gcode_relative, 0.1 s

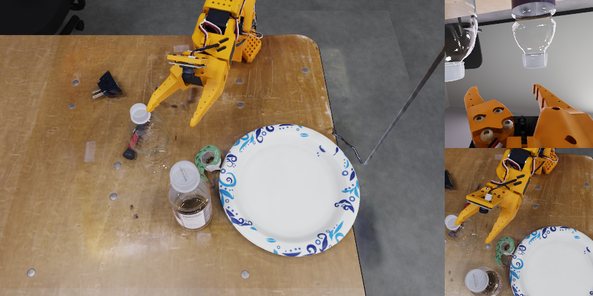R 296 -90 205, 95 -26 -18, 28 96 6, 58. Camera 545 -36 601, -45 0 -89, 0 100 0

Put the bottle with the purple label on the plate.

G91 G1 X1.8 Y0.7 Z-1.3 A-0.1 B-0.2 C0.4 S58.0
